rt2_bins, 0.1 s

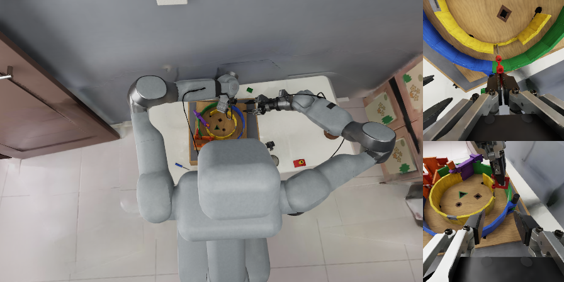R 494 -154 199, 23 77 -59, 96 -27 2, 46. L 527 -68 184, 24 -12 -96, 45 89 0, 2. Camera -43 50 1316, 31 -1 -95, -5 -100 0

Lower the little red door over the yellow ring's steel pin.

0 128 127 127 127 129 129 136 128 128 127 128 128 128 255
